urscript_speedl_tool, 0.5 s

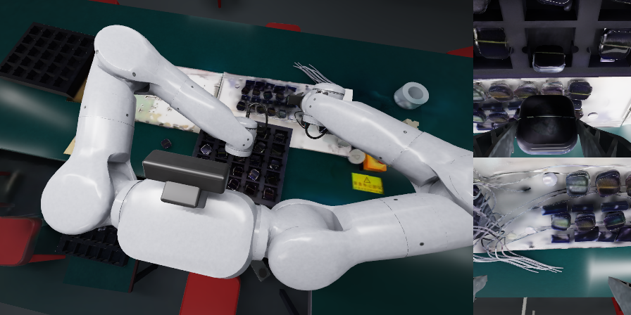R 258 616 395, 14 81 57, -97 0 24, 82. L 46 682 348, 14 81 58, -97 0 24, 41. Camera 864, 0 96 28, 100 0 0

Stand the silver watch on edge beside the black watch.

speedl(in_tool([0.000, 0.000, 0.000, 0.00, 0.00, 0.00]), a=5) # right
rq_move(0) # right
speedl(in_tool([0.017, 0.005, 0.052, 0.00, 0.00, 0.00]), a=5) # left
rq_move(255) # left
